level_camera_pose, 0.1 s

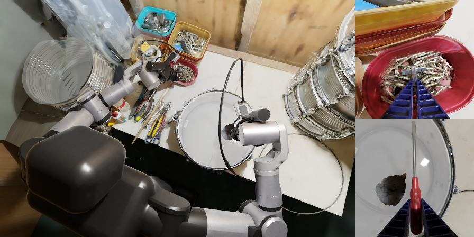R 152 901 172, -6 96 27, 98 0 20, 22. L -140 1029 534, 41 79 45, 74 0 -67, 9. Camera 1078, -13 96 25, 99 14 0
R538725293494596527598500520022 L465757383541579545574500433009

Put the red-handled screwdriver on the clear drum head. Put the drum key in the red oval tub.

R538729293494596527598501521000 L465757383541579545574500433000
